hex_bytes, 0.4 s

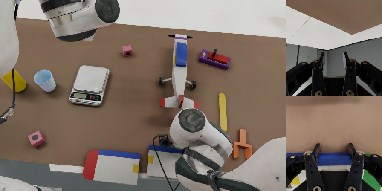R 142 847 246, 1 100 9, 99 0 -12, 60. L -251 547 666, -50 58 64, -79 -1 -61, 41. Camera 856, 2 87 49, 100 -2 0

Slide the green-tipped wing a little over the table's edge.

72D7F17F37FF80C7CE51D8008008008008008008B4
